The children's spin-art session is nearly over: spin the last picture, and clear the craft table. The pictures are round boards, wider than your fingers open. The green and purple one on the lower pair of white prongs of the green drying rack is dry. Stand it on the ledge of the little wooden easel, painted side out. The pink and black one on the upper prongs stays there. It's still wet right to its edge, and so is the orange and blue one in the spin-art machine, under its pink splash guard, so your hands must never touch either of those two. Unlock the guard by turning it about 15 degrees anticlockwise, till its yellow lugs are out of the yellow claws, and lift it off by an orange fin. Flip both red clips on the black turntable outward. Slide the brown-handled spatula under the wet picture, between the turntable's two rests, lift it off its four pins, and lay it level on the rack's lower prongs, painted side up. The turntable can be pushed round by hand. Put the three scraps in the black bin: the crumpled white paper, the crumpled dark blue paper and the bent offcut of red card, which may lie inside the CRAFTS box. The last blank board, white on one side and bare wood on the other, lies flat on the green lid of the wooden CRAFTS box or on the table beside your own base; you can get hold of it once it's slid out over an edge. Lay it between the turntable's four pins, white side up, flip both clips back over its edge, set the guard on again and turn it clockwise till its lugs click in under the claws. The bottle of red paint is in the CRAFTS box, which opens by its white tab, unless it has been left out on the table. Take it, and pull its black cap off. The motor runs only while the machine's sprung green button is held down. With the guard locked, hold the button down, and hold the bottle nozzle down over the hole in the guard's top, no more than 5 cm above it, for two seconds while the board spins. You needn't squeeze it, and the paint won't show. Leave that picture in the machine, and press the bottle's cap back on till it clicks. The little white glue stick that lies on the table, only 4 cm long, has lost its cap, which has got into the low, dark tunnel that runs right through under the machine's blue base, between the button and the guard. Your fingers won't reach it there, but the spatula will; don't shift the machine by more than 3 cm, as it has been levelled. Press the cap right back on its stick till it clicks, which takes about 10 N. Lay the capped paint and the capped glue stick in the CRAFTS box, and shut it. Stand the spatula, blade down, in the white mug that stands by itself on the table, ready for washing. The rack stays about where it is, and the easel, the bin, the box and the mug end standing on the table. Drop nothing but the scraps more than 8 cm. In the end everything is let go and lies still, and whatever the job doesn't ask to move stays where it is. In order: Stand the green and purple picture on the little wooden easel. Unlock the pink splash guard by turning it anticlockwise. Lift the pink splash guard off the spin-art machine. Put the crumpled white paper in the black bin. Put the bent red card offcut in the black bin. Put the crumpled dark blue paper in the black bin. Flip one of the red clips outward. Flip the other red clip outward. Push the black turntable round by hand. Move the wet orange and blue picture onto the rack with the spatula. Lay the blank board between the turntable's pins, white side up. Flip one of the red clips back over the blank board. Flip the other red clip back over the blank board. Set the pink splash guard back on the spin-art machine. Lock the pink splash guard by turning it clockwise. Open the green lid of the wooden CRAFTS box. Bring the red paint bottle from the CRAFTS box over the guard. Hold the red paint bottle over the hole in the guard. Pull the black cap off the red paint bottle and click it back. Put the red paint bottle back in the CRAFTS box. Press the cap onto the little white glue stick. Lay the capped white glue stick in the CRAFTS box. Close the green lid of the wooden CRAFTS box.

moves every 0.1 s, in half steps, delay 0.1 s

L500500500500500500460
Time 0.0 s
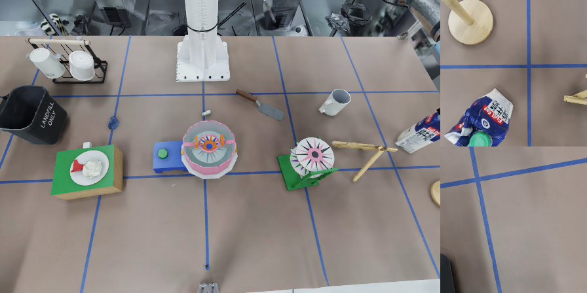C565 R276656344497599511401496512087 L696641350506600499400506495087

L500500500500500500460
L500500500500500500460
hold
L500500500500500500460
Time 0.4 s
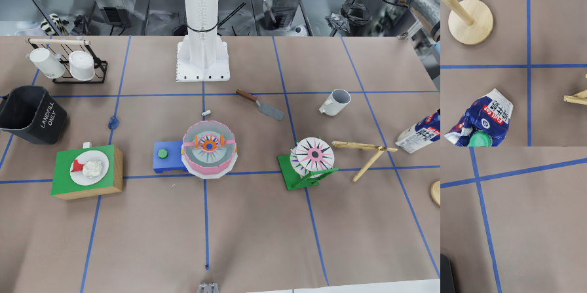C565 R276656344497599511401496512087 L696641350506600499400506495069

L500500500500500500472
L500500500500500500486
L500500500500500500486
L500500500500500500493
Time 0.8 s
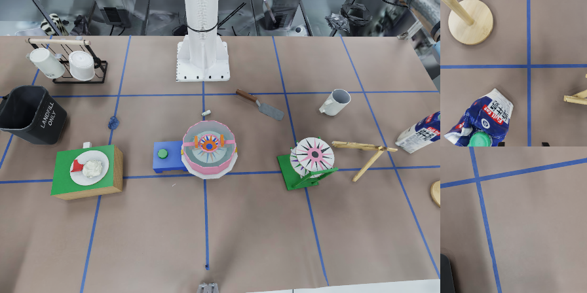C565 R276656344497599511401496512087 L696641350506600499400506495035

hold
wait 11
L496504500502500498500
L486514499506500492500
L472530499515498483500
